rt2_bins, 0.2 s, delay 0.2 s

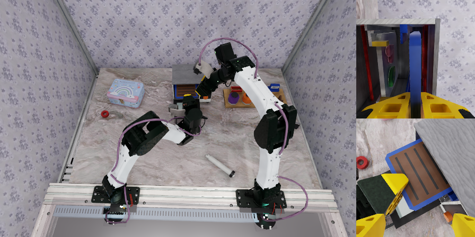R 432 -55 221, 27 58 -77, 90 -43 -1, 60. L 431 8 139, 98 21 0, 0 1 100, 7. Camera -167 13 906, 53 4 -85, 3 -100 -2

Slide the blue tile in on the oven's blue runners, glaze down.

0 128 128 128 128 128 128 92 133 128 128 129 129 129 255
